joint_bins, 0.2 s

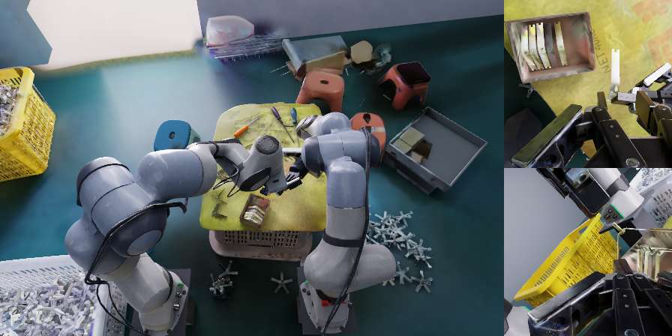R joints 6 47 -12 -104 44 64 54, 356 -151 109, -76 65 -2, 50 56 -66, 2. L joints -46 2 -5 -135 3 147 65, 347 -115 175, 13 -10 -99, 87 -47 17, 36. Camera -190 -26 1188, 52 -1 -85, -2 -100 0

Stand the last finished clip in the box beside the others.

127 127 129 127 128 129 129 0 128 128 128 129 128 127 128 104
